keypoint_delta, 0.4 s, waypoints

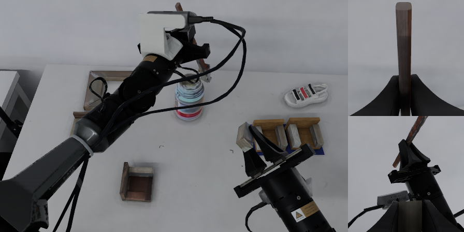R 131 459 268, -44 -15 88, -67 71 -22, 16. L 28 422 491, 44 12 89, 87 -31 -39, 7. Camera 762, 0 83 56, 100 0 0

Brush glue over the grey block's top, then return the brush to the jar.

R500501500488511496510488503 L454450442544517460571534448
